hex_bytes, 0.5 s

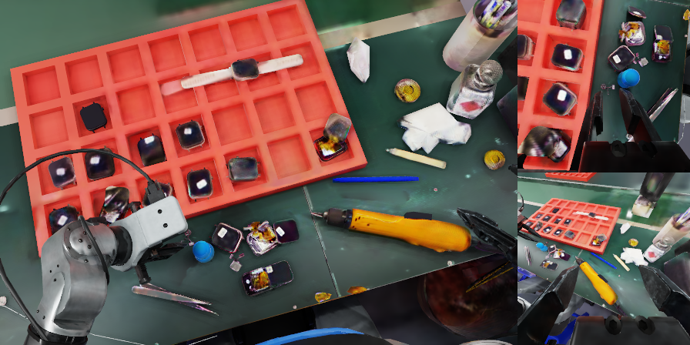R 271 519 138, -51 57 64, 81 6 59, 82. L -121 675 109, 53 82 21, 41 -3 -91, 20. Camera 716, 0 96 30, 100 0 0

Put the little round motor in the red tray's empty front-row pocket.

8008008008008008000008088047FE800800800C1C
